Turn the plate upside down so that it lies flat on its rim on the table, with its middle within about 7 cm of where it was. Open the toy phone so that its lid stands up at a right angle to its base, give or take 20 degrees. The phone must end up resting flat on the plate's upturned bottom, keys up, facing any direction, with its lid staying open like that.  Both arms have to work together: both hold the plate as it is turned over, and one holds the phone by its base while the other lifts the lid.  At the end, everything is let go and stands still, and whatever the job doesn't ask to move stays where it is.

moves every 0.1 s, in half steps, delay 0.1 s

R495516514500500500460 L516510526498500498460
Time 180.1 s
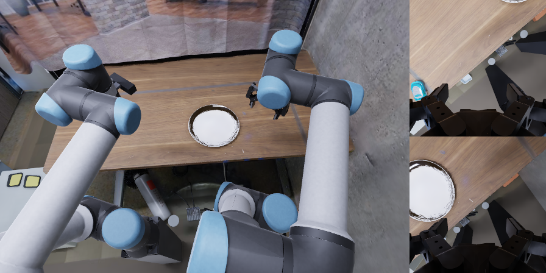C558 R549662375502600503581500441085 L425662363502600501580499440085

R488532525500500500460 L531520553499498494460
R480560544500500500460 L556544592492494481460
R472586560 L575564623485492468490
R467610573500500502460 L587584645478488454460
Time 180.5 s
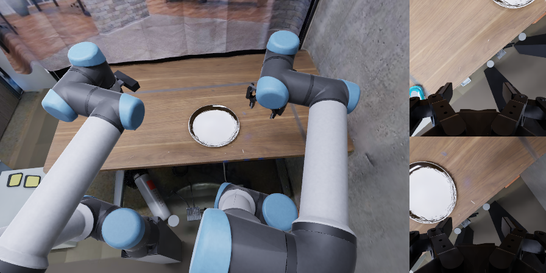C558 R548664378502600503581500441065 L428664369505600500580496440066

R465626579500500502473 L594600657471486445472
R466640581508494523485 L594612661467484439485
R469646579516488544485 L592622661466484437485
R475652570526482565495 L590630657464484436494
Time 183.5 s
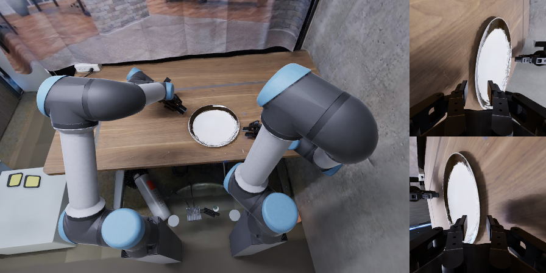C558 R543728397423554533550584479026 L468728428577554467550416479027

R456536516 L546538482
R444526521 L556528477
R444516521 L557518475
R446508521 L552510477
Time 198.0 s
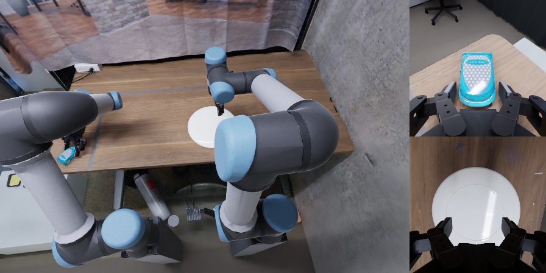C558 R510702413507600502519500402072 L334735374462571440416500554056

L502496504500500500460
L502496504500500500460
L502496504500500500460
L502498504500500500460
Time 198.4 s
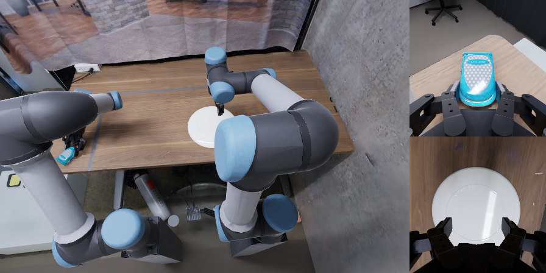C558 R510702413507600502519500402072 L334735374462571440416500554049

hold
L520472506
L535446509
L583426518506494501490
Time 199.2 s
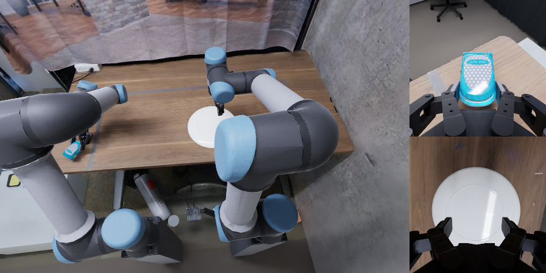C558 R510702413507600502519500402072 L348725378465573442413497549049

L715454546560408502490
L721464546558394497490
L723470547557386493490
L724474549549382488490
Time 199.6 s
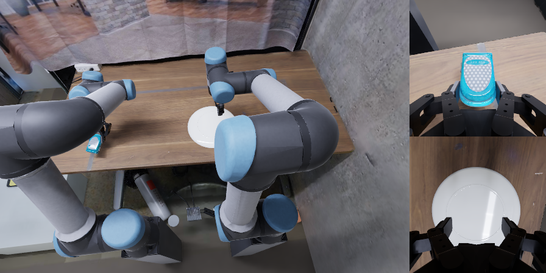C558 R510702413507600502519500402072 L373719383483586452402489513049

L724476549544378484490
L724480549534376477490
L724482549527376472490
L724484549517376467490
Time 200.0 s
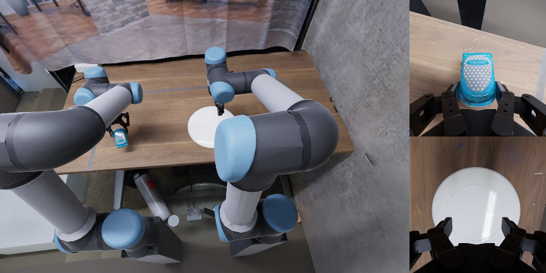C558 R510702413507600502519500402072 L400717389509594468407496462049

L724484549509376463490
L724486549500378456490
L725486547494378451490
L725486547485382444490
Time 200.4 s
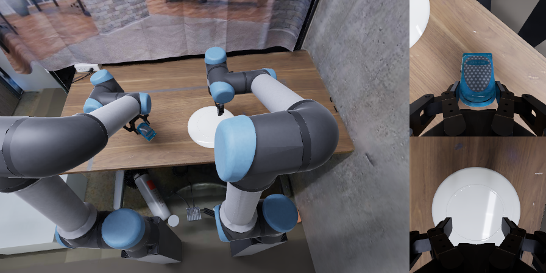C558 R510702413507600502519500402072 L427716396536592485439511421049

L725486545479386440490
L725490543472394437490
L723492541468402435490
L723494539469422443490
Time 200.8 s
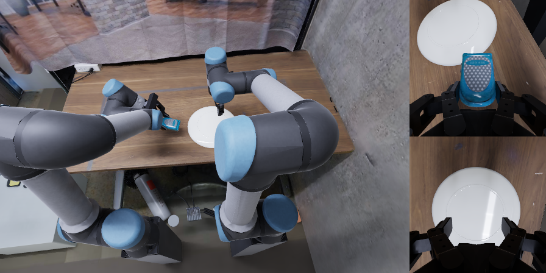C558 R510702413507600502519500402072 L454715403559581503486514402049

L723496539474440451490
L714498534481462466490
L702500533488478479490
L674500528493490489490
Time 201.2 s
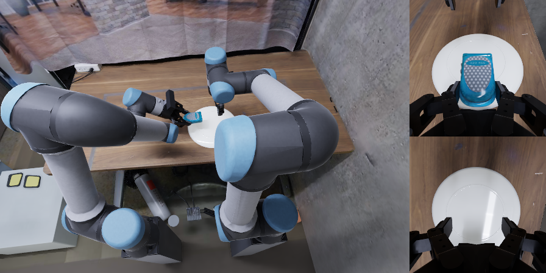C558 R510702413507600502519500402072 L480714408572568513516503401049

L648500526497494494490
L603500517
L565500510
L534500505
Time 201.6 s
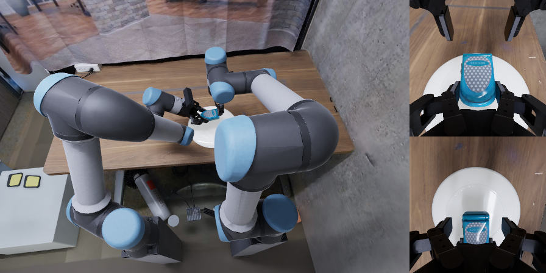C558 R510702413507600502519500402072 L498714411574566514519500402049

L516500503
L506500503
L498500500
L494500499
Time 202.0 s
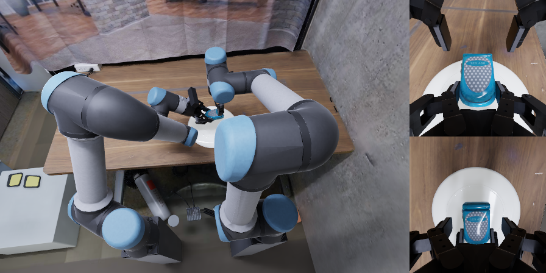C558 R510702413507600502519500402072 L502714412574565515520500402049

L492500499
L492500499
L494500499
L494500497
hold
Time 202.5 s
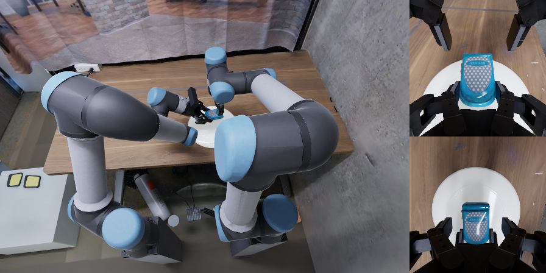C558 R510702413507600502519500402072 L502715412574565515520500402049

hold
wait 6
R492510499
R484522499
R480538498
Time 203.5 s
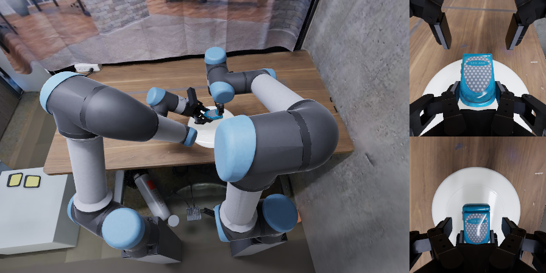C558 R510702413507600502519500402072 L501714412574565515520500402049

R478552496
R482554496
R488552497
R494538497
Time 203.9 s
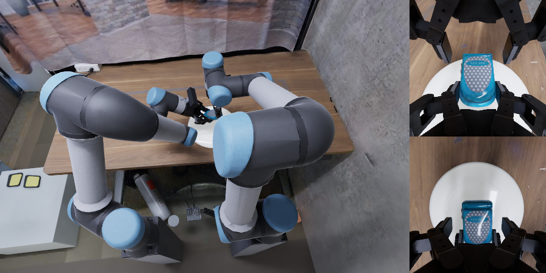C558 R508707413507600502519500402072 L501714412574565515520500402049

R496524498
R498516498498500500490
R500510498498500500490
R500506498498500500490
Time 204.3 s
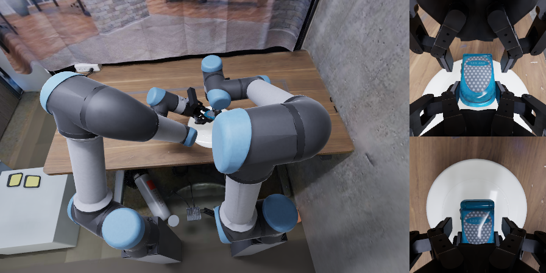C558 R507711413507600502519500402072 L501714412574565515520500402049

R500504498
R500502500500500500460
R500500500500500500460
R500500500500500500460
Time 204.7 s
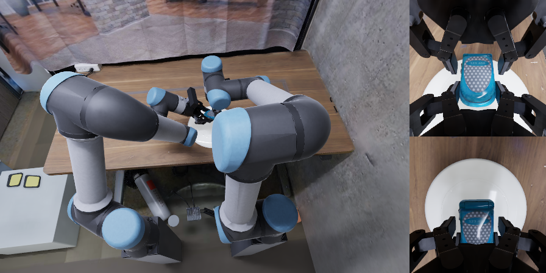C558 R507711413507600501519500402062 L501714412574565515520500402049

R500498500500500500460
R500498500500500500460
R500500500500500500460
R500500500500500500460
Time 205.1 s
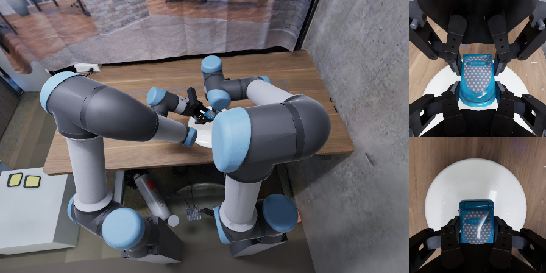C558 R507711413507600501519500402048 L501714412574565515520500402049

R500500500500500500460
R500496500499500514490
R500494500496500526490
R502490500492500547490
R504484500488500565490
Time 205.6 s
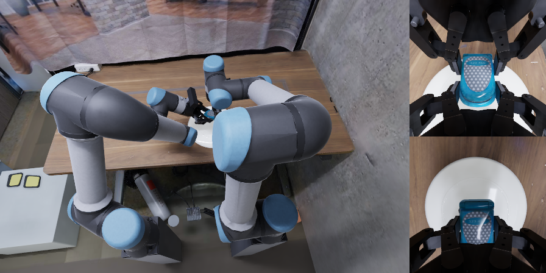C558 R507711413503600500519500402048 L501714412574565515520500402049

R506482501485500579490
R508478501484500589490
R510478501483500593490
R512478501483502595490
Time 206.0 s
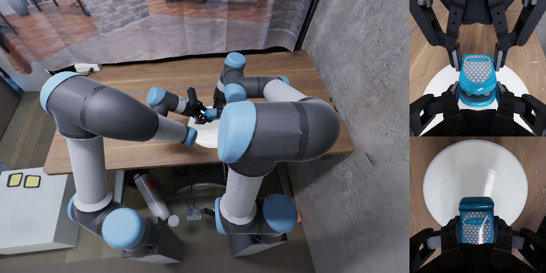C558 R508710413473596494520499402048 L501714412574565515520500402049

R514480503483502597490
R516482503483502597490
R518484504483502597490
R520486504483502597490
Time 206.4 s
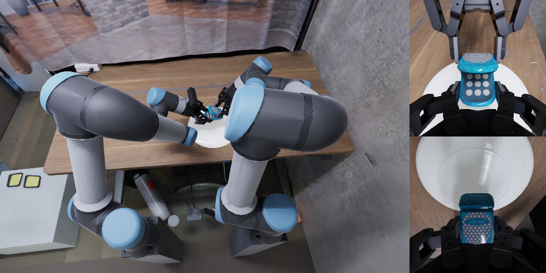C558 R509707413438577487520499402048 L501714412574565515519500402049

R520488506481502597490
R522490506481502597490
R522492506481502597490
R524496506481504595490
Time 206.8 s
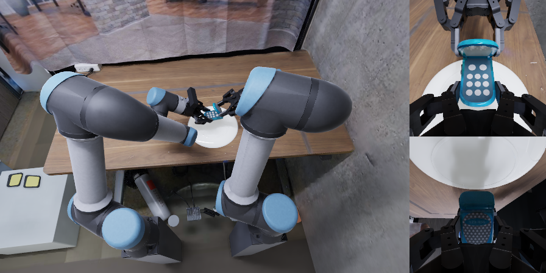C558 R512706414413546482521500402048 L501714411574565515519500402049

R522498506482504585490
R520500506485504575490
R514500503489502553490
R510500503493502535490
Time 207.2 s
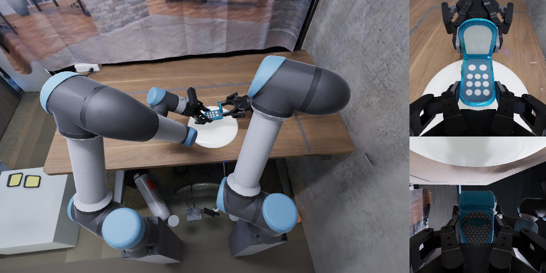C558 R514706414403510480520500402048 L501714411574565515519500402049

R506500503496502520490
R504500502497502510490
hold
hold
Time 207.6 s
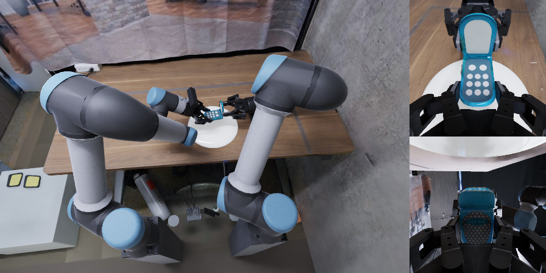C558 R515705414402499481519500402048 L501714411574565515519500402049

hold
hold
hold
hold
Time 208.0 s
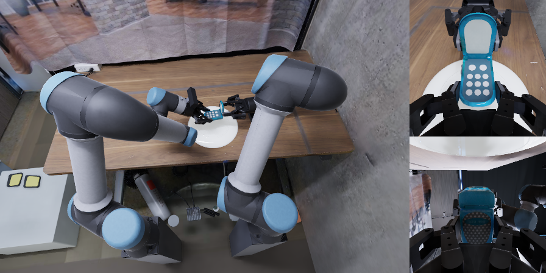C558 R515706414402498481519500402048 L501714412574565515519500402049

hold
R504500500500500500524
R504500500502500498524
R524498504502500498524 L500516502500500502490
R543494510502500498524 L500530502500500504490
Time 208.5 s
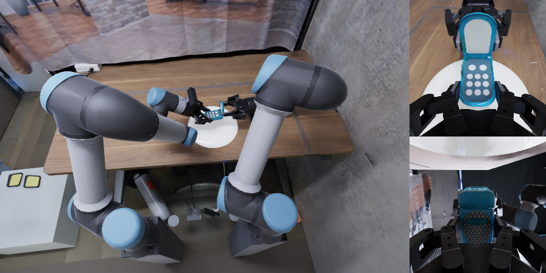C558 R515706414402498481519500402049 L501714412574565515519500402049

R567484514500500498522 L500552502499500508490
R585476518500500500506 L500570500497502510490
R583470516 L500576498497502512490
R575470513 L500576498497502512490
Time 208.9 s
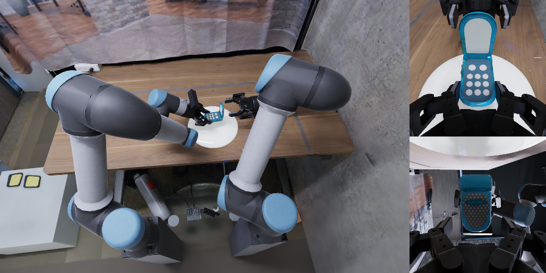C558 R521704416402498481519500402072 L501720412572568515520500402049

R553476509 L502566498497502510490
R534484505 L502554498497502508490
R520492504 L502538498
R510496501 L502524498
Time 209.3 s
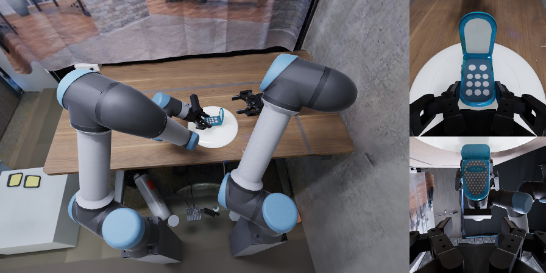C558 R529701417402497481519499402072 L501728412569571514519500402049

R504498500 L502512498
L504506496
L504502496
L502502496
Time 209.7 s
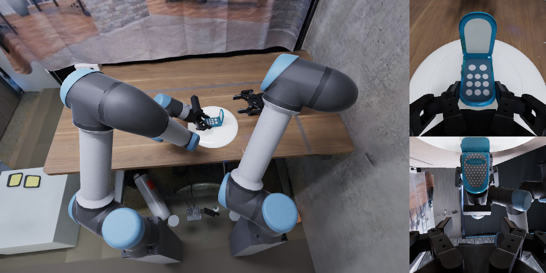C558 R530701417402497481519500402072 L501730412569572513519500402049

L502502496
L502502496
L502502496
L500502498500500500523
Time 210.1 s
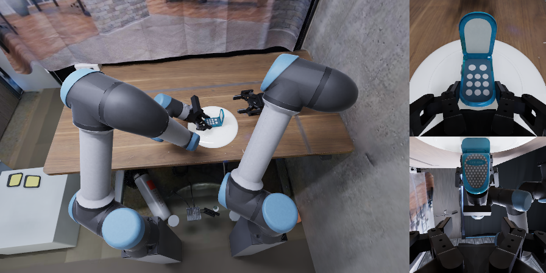C558 R530701417402498481519500402072 L501730412569571513519500402049

L498502498500500500523
L488488497500500500523
L476476494500500500523
L459452490500500500522
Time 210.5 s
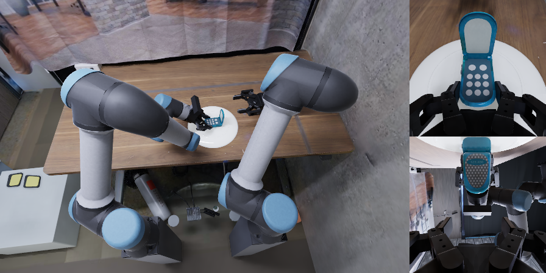C558 R530700417402498481519500402072 L501730412569572513519500402058

L445430489500500500507
L441418489
L441414491
L455432492
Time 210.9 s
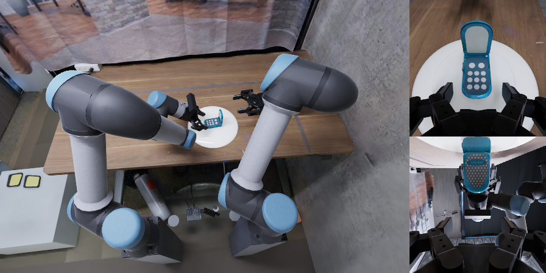C558 R530700417402498481519500402072 L496724410568572513518500402072

L468452495
L480468498
L488480499
L492486501
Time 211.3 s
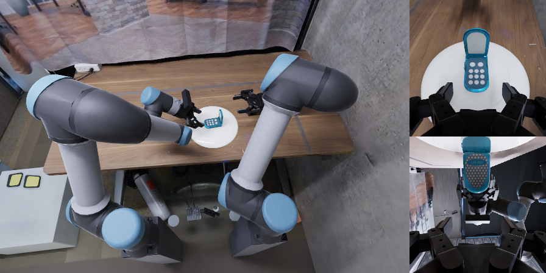C558 R530700417402498481519500402072 L492718410568572512518500402072

L494490501
L496492502
L498494502
hold
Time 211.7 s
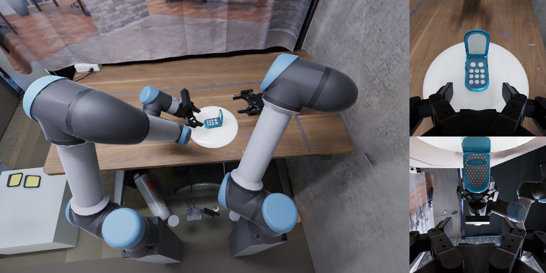C558 R530700417402498481519500402072 L491716410568572513519500402072

hold
hold
hold
hold
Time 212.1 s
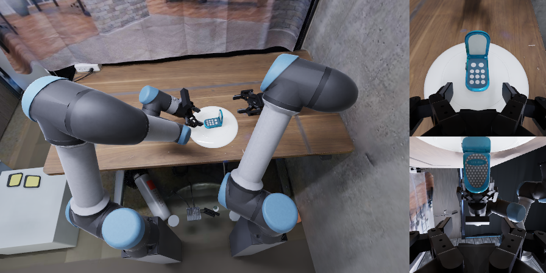C558 R530700417402498481519500402072 L491716410569572513519500402072

hold
hold
hold
hold
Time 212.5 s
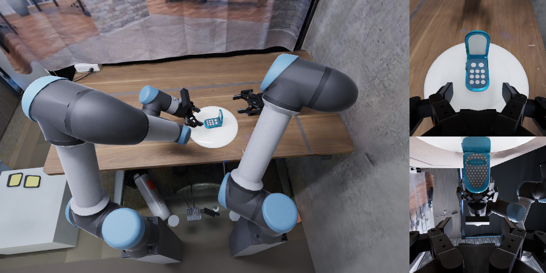C558 R530700417402498481519500402072 L491716410569572513519500402072

hold
hold
hold
hold
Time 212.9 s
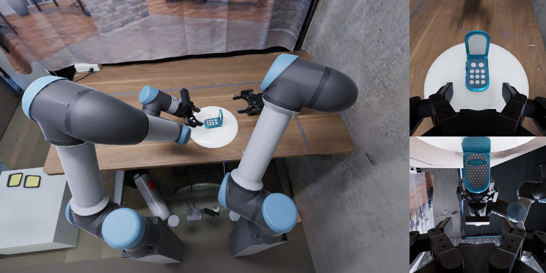C558 R530700417402498481519500402072 L491716410569572513519500402072

hold
hold
